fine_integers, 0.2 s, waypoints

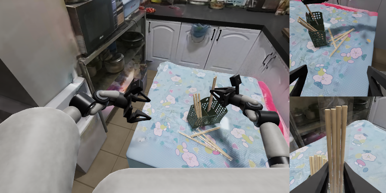R 587 -291 236, 78 57 -27, 58 -82 -4, 20. L 433 43 283, 1 -89 -45, -100 0 -1, 89. Base. Camera 64 58 730, 70 0 -71, 0 -100 0
58737,-29141,23641,-21302,-6387,-15971,2004,43289,4288,28324,15449,-15461,9583,8911,0,0,0

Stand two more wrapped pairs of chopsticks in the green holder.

57941,-29609,18960,-21374,-7029,-15720,1395,43324,4300,28333,15604,-15333,9598,8911,-6,-2,-5
